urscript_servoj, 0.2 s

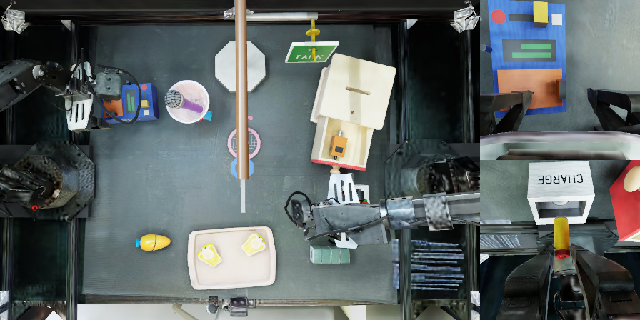R joints 10 2 30 5 91 7, -55 -276 117, 4 -57 -82, 100 6 0, 14. L joints 63 -15 50 -21 57 70, 166 318 79, -17 -27 -95, -98 -6 20, 59. Camera 19 -3 861, 4 0 -100, 0 -100 0
servoj([0.1785, 0.0386, 0.5153, 0.0805, 1.5956, 0.1188]) # right
rq_move(194) # right
servoj([1.1061, -0.2542, 0.8773, -0.3682, 1.0018, 1.2148]) # left
rq_move(4) # left

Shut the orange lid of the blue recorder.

servoj([0.1772, 0.0455, 0.5132, 0.0837, 1.5984, 0.1149]) # right
rq_move(223) # right
servoj([1.0899, -0.2529, 0.8816, -0.3693, 1.0063, 1.2102]) # left
rq_move(0) # left
